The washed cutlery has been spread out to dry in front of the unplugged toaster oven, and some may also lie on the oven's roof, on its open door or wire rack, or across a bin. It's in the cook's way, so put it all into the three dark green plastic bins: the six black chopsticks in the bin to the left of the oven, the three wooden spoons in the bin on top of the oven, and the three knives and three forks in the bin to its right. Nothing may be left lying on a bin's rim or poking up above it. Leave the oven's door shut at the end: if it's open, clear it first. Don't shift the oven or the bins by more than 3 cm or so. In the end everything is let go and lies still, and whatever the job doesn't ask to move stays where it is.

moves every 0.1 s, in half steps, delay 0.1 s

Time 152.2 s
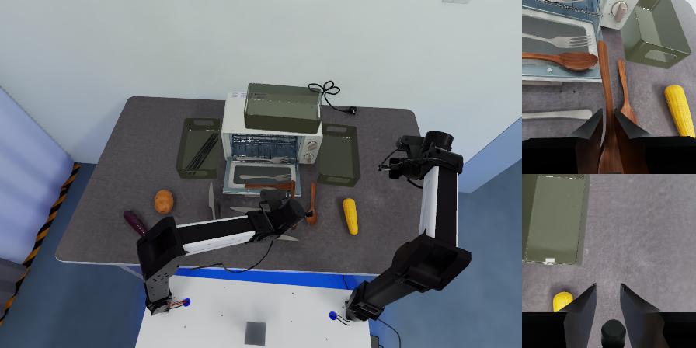C559 R616687365503588547600501494024 L534712341540565565591462483012

L560516474501502493490
L560516477501502493490
L560516477502502494490
L561518475502502494490
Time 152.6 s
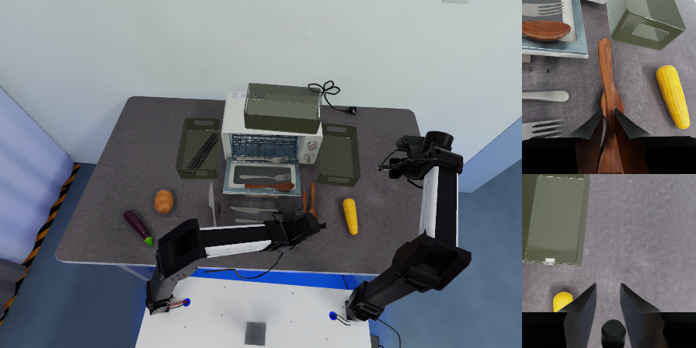C559 R616687365503588547600501494024 L545720335541566562591462481012

L560520474502502494490
L560520477501502493490
L539504490502500494490
L535502492502500494490
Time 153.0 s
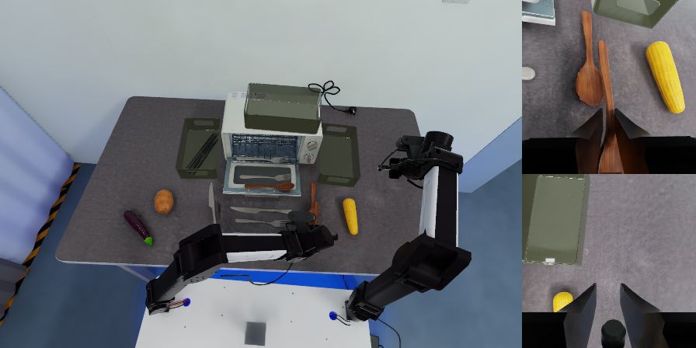C559 R616687365503588547600501494024 L553726330542567560590463479012

L536504491502500494490
L537510486
L526502493
L521496499502500494490
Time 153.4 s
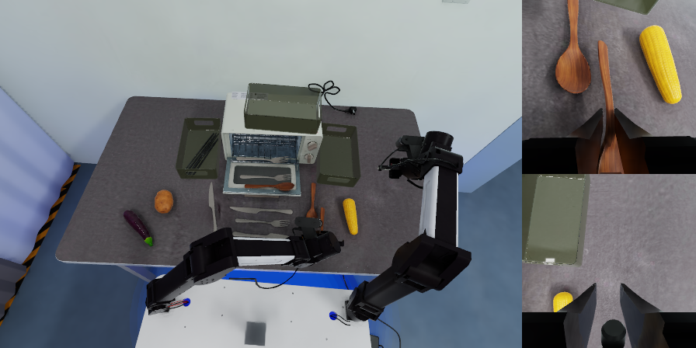C559 R616687365503588547600501494024 L559730326543568559590462477012

L519498502
L517500501
L518498500
L520494501502500494490
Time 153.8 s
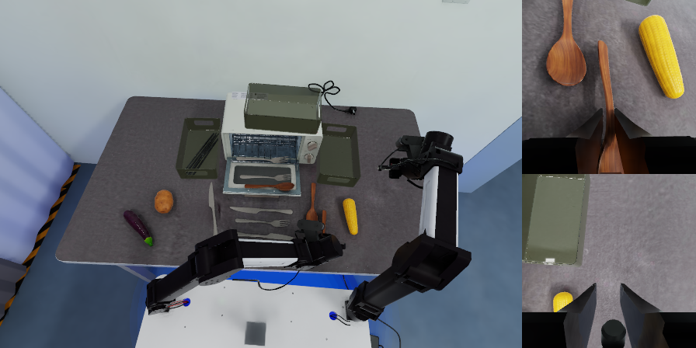C559 R616687365503588547600501494024 L561733325543568559590463477012

L519492502502498494490
L516494503502498494490
L514496501
L512492502
